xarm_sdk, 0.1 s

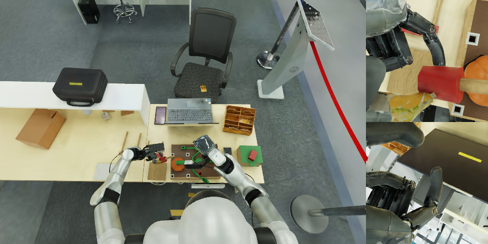R 447 -46 272, 40 6 -92, 71 61 35, 29, tips 27 108 126, 18 144 135, 2 107 74, -20 110 78, -39 109 74. L 410 174 163, -60 -59 -53, -73 14 67, 30, tips 55 -112 115, 59 -149 129, 28 -105 68, 7 -114 72, -12 -119 68. Camera 79 48 1291, 46 -1 -89, -4 -100 -1
right.set_servo_cartesian([446.9, -45.7, 271.5, 159.0, 11.5, 126.7])
right.set_gripper_position(268)
right.move_thumb(27.0, 108.5, 126.1)
right.move_index(18.1, 143.6, 135.3)
right.move_middle(2.0, 107.0, 74.1)
right.move_ring(-19.5, 109.9, 77.7)
right.move_little(-39.4, 108.5, 74.1)
left.set_servo_cartesian([410.1, 174.3, 163.1, 128.5, -30.9, -67.8])
left.set_gripper_position(270)
left.move_thumb(55.5, -111.7, 115.0)
left.move_index(58.7, -149.1, 129.2)
left.move_middle(28.4, -105.1, 67.7)
left.move_ring(7.3, -114.3, 71.9)
left.move_little(-12.5, -119.5, 68.1)

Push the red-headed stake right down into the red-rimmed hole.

right.set_servo_cartesian([433.1, -28.8, 269.9, 157.3, 12.2, 127.7])
right.set_gripper_position(258)
right.move_middle(2.0, 107.0, 74.0)
right.move_ring(-19.5, 109.9, 77.6)
left.set_servo_cartesian([412.5, 153.1, 169.6, 124.6, -31.1, -65.2])
left.set_gripper_position(0)
left.move_thumb(55.5, -111.4, 115.2)
left.move_index(58.6, -148.7, 129.2)
